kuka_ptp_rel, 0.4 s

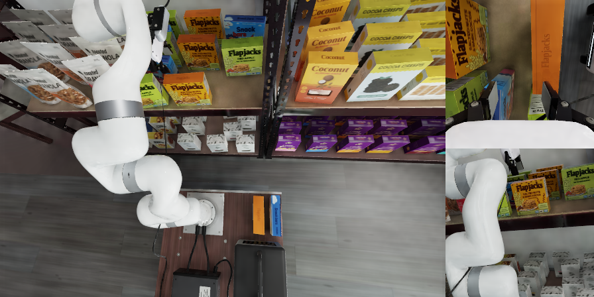R joints 8 8 -121 -5 104 100, 489 45 842, 16 -6 -98, -98 6 -17, 62. Camera 0 -250 1346, 32 16 -93, 5 -99 -15

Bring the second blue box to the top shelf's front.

PTP_REL {A1 10.89, A2 10.49, A3 -8.85, A4 -8.15, A5 -5.08, A6 12.57}
GRIP(57.8)
